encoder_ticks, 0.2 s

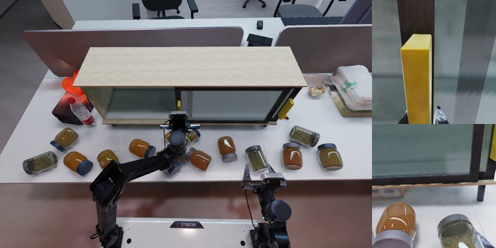R joints 0 2 1 -1 -2 3, 248 -295 163, 100 5 -6, 4 -100 -6, 88. L joints -43 113 69 49 -44 3, 481 30 216, 100 2 0, 2 -100 1, 19. Camera 6 -15 891, 52 2 -85, 2 -100 -1
2049,2073,2062,2040,2029,2077,88,1563,3339,2829,2604,1552,2081,19

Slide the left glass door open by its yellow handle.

2049,2073,2062,2040,2029,2077,88,1563,3339,2829,2603,1554,2081,19
